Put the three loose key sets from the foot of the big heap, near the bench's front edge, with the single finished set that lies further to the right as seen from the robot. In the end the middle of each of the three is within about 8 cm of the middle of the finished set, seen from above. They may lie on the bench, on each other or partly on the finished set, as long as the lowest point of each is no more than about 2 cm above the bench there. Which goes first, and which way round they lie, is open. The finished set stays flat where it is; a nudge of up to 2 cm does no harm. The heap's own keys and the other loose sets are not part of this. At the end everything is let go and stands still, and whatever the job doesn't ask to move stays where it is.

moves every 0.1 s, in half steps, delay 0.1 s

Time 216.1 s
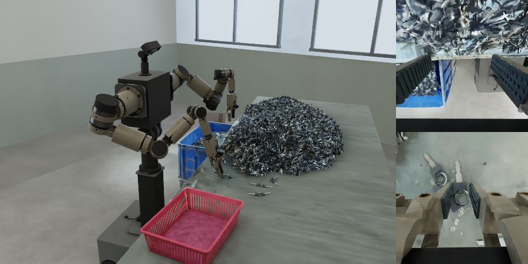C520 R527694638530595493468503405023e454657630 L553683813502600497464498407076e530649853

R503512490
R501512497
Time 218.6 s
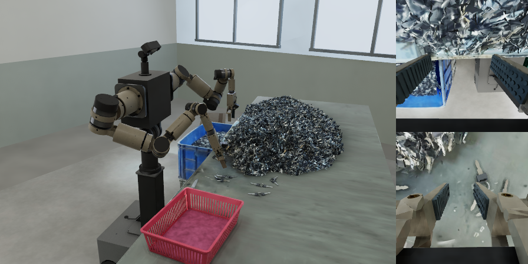C520 R534690668539592509517503402035e456653635 L553683813502600497464498407076e530649853

R487496666499428485500e507486525
R484500603500456494500e503492516
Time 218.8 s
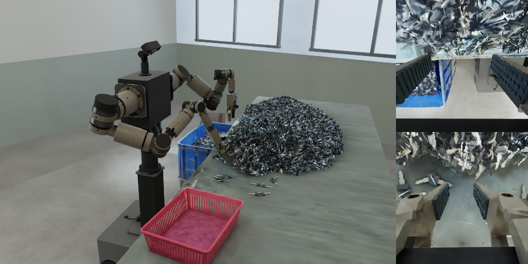C520 R533689688539590521545501411035e457651638 L553683813502600497464498407076e530649853

R494502536499484498500e503496508
R499500504
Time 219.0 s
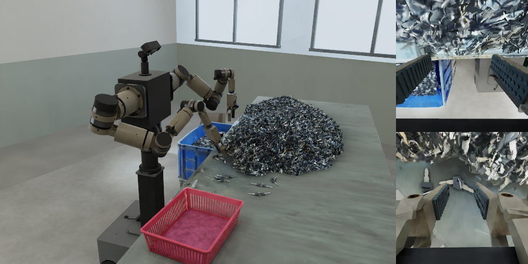C520 R532689692539589523551500414035e458651639 L553683813502600497464498407076e530649853

hold
hold
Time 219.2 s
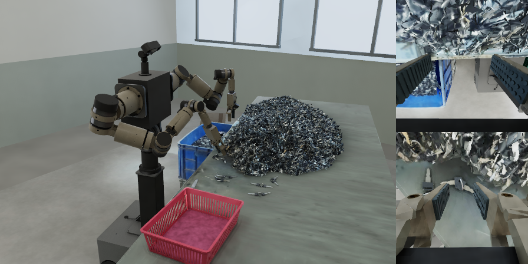C520 R532689692539589523552500414035e458651639 L553683813502600497464498407076e530649853

hold
R508506506500500500494
R517512511500500500494
R514516510
